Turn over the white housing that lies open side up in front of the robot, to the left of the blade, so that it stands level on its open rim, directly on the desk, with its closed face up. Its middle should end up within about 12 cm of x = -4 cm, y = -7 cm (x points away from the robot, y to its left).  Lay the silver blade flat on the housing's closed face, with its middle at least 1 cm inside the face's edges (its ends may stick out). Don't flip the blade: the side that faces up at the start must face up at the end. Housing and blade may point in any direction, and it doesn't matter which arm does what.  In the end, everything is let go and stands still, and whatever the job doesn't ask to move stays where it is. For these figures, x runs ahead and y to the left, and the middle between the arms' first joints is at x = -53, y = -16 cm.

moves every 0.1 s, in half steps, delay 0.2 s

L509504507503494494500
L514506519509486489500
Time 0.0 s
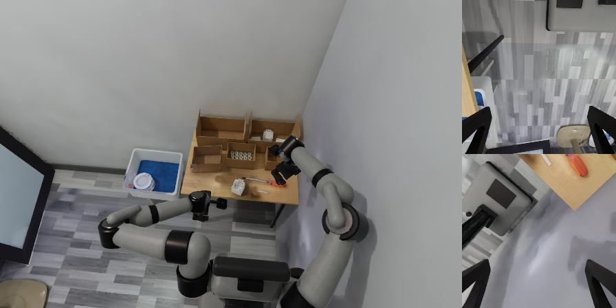C558 R559731364500600498581501559089e569649293 L471783346499600496495496400089e414694300

L518510519509484487500
L513508507505488492500
L511508509505488492500e505496506
L517508517507486487500e505496508
L516506527511486487500
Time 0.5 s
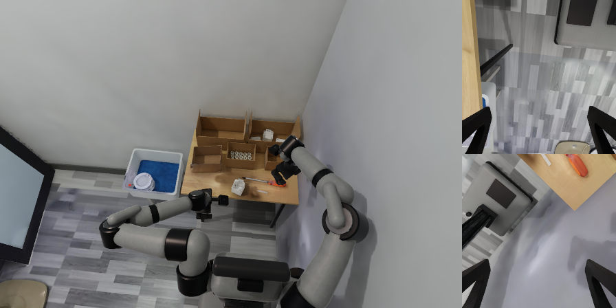C558 R559731364500600498581501559089e569649293 L476785349510599503506502400089e414697301

L514504519507488491500
L515508515505488490500
L519510516507486487500
L519512516509486487500e503506506
L515510511507490489500e505498506
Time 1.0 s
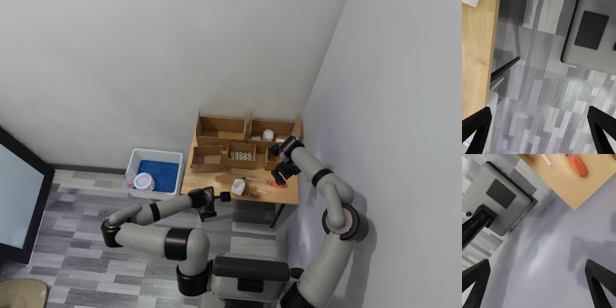C558 R559731364500600498581501559089e569649293 L480785354518598511517508402089e414698302

L512506517507488489500
L516506525509486487500
L518512523509484487500
L513512515505488490500
L515510515507488489500e505506506
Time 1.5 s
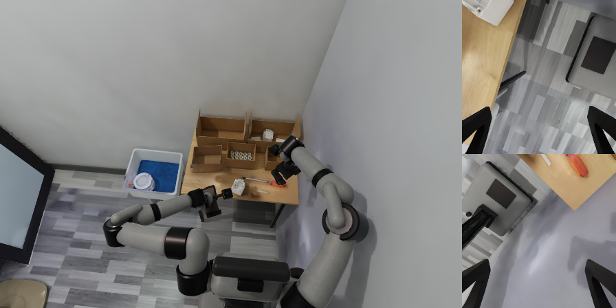C558 R559731364500600498581501559089e569649293 L486788357528594521529512405089e415701303

L514510521509484487500e505506506
L518510519509484487500
L513506515507490491500
L513512513505488490500
L514510523509484487500
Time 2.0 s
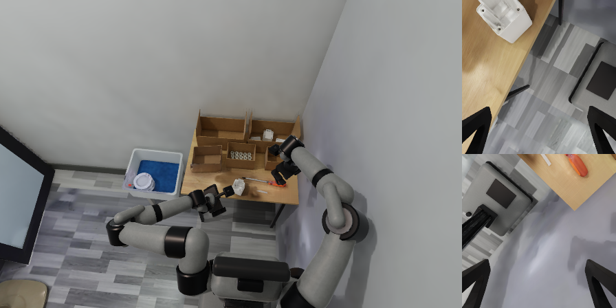C558 R559731364500600498581501559089e569649293 L491789360535589529539514409089e415705304

L518514521509484485500
L511512511505488490500
L509510515505488490500
L514510521509484487500
L518514523511482485500
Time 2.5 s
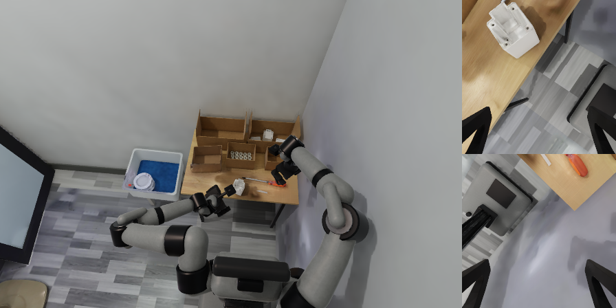C558 R559731364500600498581501559089e569649293 L496791364541582539551516415089e416711304

L509512511505488492500
L507512513505488492500
L512510521509484485500
L516516519509484483500
L512518517509482485500
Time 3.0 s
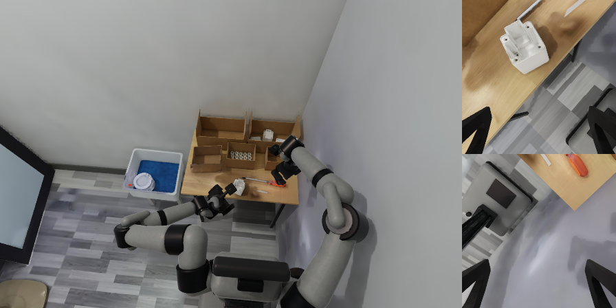C558 R559731364500600498581501559089e569649293 L500792368544574551562515423089e417720303

L512514519511482487500
L515518507507486487500
L517526486499492488500
L508520499503490492500
L505506516509488491500
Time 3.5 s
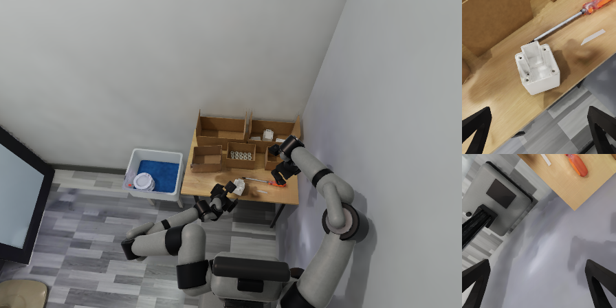C558 R559731364500600498581501559089e569649293 L503797371546565560573511433089e419737296

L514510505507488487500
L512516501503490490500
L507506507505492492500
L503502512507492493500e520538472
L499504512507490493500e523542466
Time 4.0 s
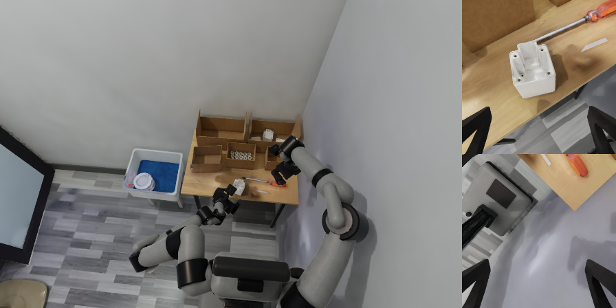C558 R559731364500600498581501559089e569649293 L506797375545556570581509441089e423750288

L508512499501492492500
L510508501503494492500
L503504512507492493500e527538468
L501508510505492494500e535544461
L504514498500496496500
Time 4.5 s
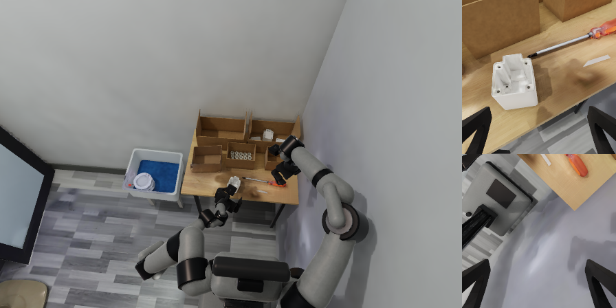C558 R559731364500600498581501559089e569649293 L506798377543549576585506448089e428757282

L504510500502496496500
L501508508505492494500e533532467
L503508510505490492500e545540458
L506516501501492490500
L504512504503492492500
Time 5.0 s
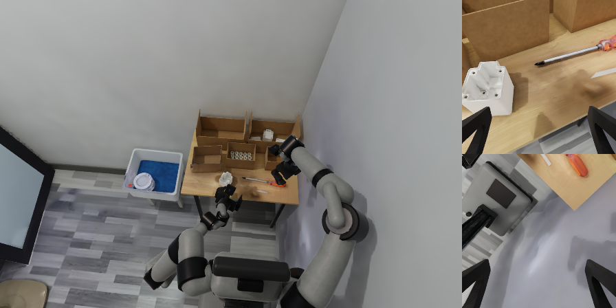C558 R559731364500600498581501559089e569649293 L508799378541544580588502453089e436765275

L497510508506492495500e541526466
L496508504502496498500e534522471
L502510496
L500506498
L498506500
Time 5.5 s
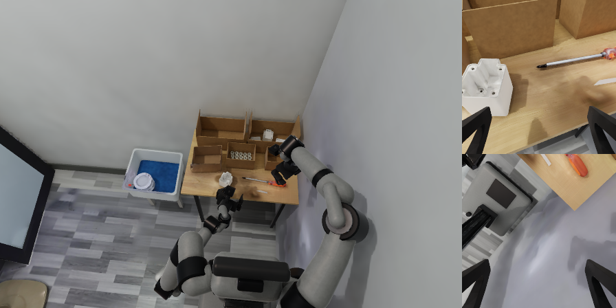C558 R559731364500600498581501559089e569649293 L508800379539540583590500457089e442769270

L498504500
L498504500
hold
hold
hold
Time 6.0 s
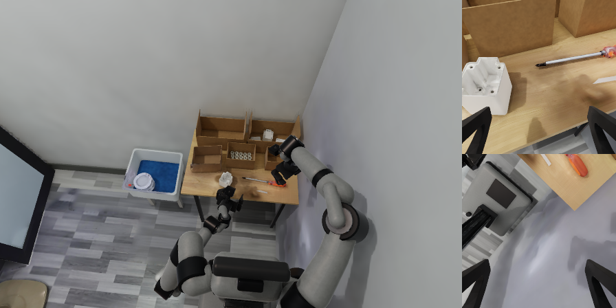C558 R559731364500600498581501559089e569649293 L508801379540541582590500457089e442770269

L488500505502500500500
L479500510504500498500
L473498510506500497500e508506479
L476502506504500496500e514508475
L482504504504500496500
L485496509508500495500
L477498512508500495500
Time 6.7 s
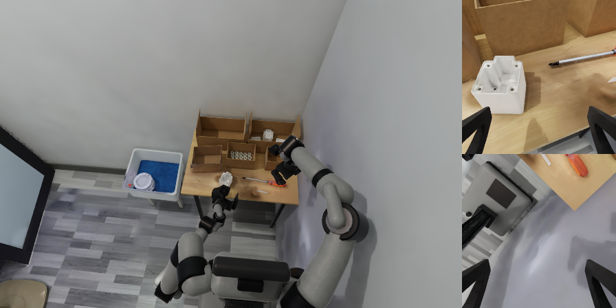C558 R559731364500600498581501559089e569649293 L502801381540537583590500456089e443770267

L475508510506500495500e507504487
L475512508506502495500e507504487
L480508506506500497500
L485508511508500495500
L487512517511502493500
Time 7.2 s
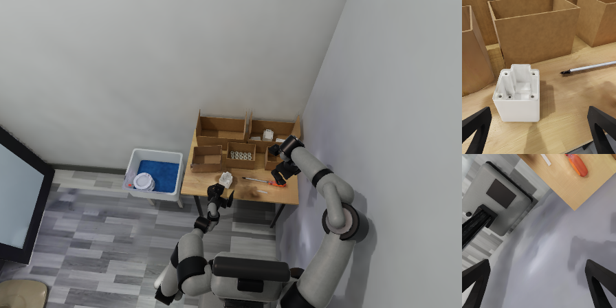C558 R559731364500600498581501559089e569649293 L496800385542529586590500456089e444770265

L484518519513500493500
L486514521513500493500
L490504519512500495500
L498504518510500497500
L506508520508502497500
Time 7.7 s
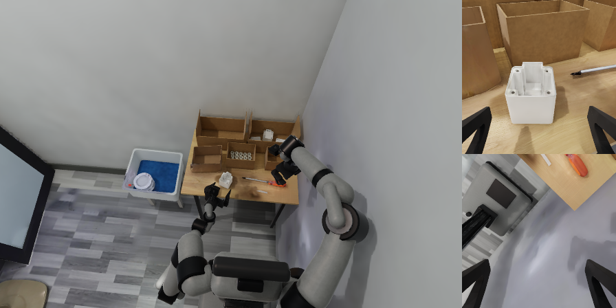C558 R559731364500600498581501559089e569649293 L493805388544521587589499455089e446771266

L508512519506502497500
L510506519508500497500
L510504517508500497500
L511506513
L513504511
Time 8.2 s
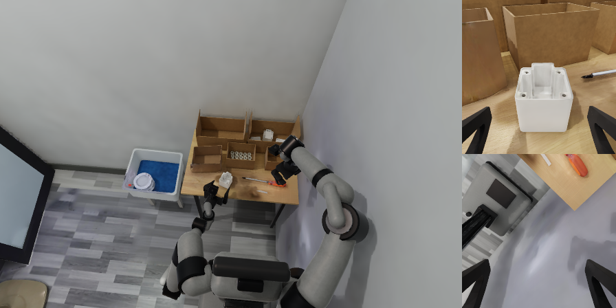C558 R559731364500600498581501559089e569649293 L492808393544515589590500456089e449773270

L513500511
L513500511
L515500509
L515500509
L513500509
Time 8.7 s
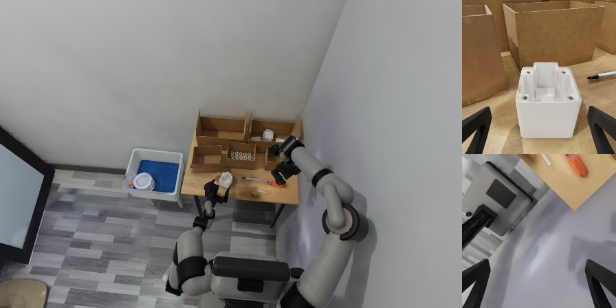C558 R559731364500600498581501559089e569649293 L493810395544515589590500456089e451773273

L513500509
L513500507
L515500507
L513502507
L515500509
